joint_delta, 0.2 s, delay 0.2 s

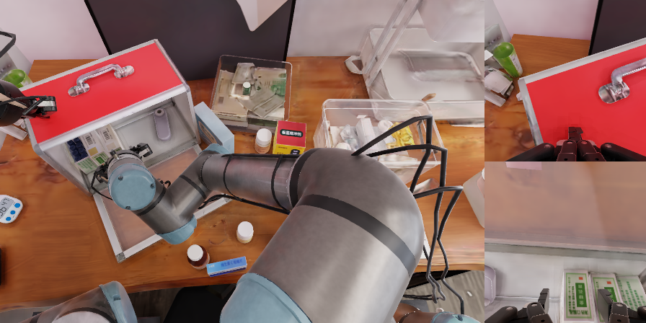R joints 140 -47 96 -183 -101 12, 446 295 60, 58 40 -71, -57 82 0, 58. L joints -67 -64 -130 -47 83 -166, 442 383 261, 48 7 -87, 13 -99 -1, 0. Camera 79 -3 753, 45 -3 -89, -3 -100 2

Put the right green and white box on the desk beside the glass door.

R494520476502507493499 L501500499495501500499
